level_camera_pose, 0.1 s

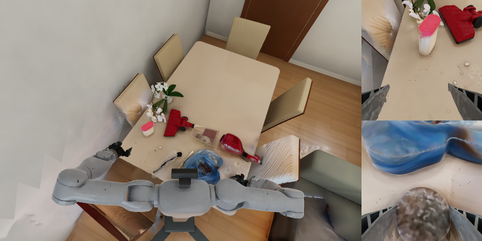R 372 1379 307, -66 69 30, 41 -1 91, 61. L -336 1213 499, 27 70 66, 93 0 -38, 74. Camera 1389, 2 86 50, 100 -2 0
R593845327434569530541499591061 L416803375527570566593500462074

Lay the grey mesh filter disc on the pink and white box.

R593838326434569530541500591020 L416803375527570566593500462075
